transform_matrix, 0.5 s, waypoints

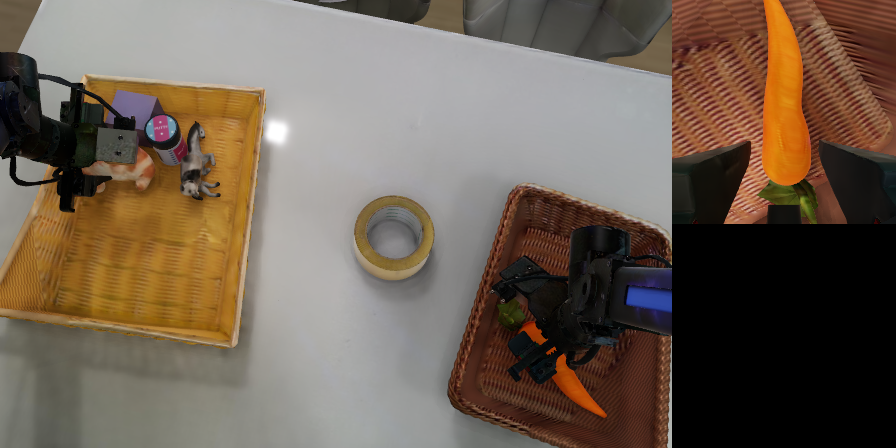R 310 -291 46, -1 0 -100, -60 80 0, 51. L 551 321 40, 27 -30 -92, 96 -3 29, 51. Camera 147 -26 895, 35 2 -94, 5 -100 0
right matrix: -0.797 -0.604 -0.007 0.310 -0.604 0.797 0.000 -0.291 0.005 0.004 -1.000 0.046; gripper: 0.051
left matrix: 0.109 0.957 0.268 0.551 0.955 -0.026 -0.296 0.321 -0.276 0.288 -0.917 0.040; gripper: 0.051

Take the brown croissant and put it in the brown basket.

right matrix: -0.798 -0.602 -0.004 0.294 -0.602 0.798 0.000 -0.282 0.004 0.002 -1.000 0.144; gripper: 0.083
left matrix: 0.112 0.955 0.275 0.539 0.955 -0.027 -0.294 0.337 -0.274 0.295 -0.915 0.128; gripper: 0.032
